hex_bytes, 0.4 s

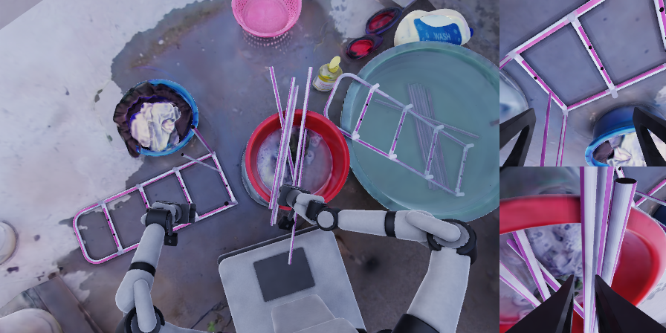R 121 1061 35, -28 91 32, -92 -35 19, 18. L -250 1110 -33, 1 99 10, -100 0 9, 89. Camera 1384, 0 99 11, 100 0 0

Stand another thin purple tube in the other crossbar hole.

8187DB856800800800CD680080080080080080001C
